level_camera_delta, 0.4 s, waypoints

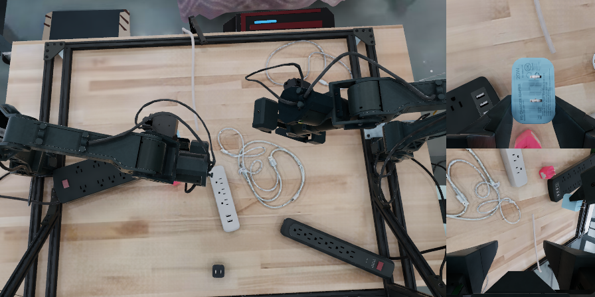R 99 692 207, -56 82 10, -82 -57 5, 65. L -126 745 184, 3 90 44, 99 2 -12, 28. Camera 886, 0 97 23, 100 0 0

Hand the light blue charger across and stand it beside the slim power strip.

R458512493427539472499 L604483485501557501472
